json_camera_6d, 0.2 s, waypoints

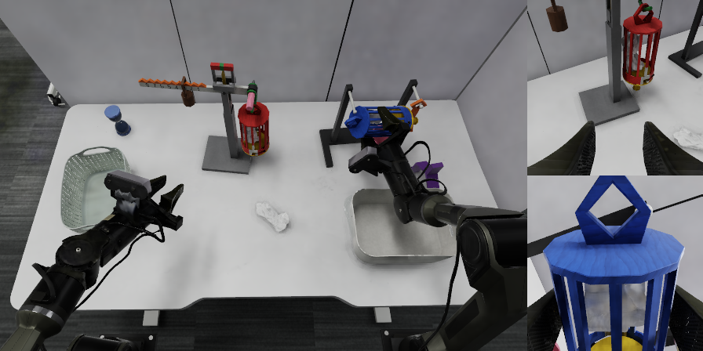R 255 -123 812, -22 -85 48, 30 -53 -79, 71. L -182 21 681, 41 -48 77, 89 41 -21, 33. Camera 857, 0 -46 -89
{"right": {"position": [0.255, -0.123, 0.812], "rotation": [-0.928, 0.030, -0.372, 0.300, -0.532, -0.792], "gripper": 0.071}, "left": {"position": [-0.182, 0.021, 0.681], "rotation": [0.213, -0.773, -0.598, 0.886, 0.411, -0.215], "gripper": 0.033}}

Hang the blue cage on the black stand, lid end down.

{"right": {"position": [0.259, -0.129, 0.808], "rotation": [-0.885, -0.047, -0.462, 0.418, -0.514, -0.749], "gripper": 0.031}, "left": {"position": [-0.182, 0.021, 0.681], "rotation": [0.214, -0.771, -0.600, 0.886, 0.412, -0.213], "gripper": 0.034}}
